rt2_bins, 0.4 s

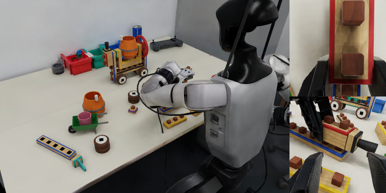R 176 -128 68, 91 41 -4, 41 -90 16, 44. L 269 -55 37, -7 -50 -86, -100 10 3, 31. Camera -325 574 625, 67 -49 -57, -59 -81 0

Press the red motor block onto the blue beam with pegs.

0 128 128 127 128 129 128 115 128 128 128 128 128 128 255
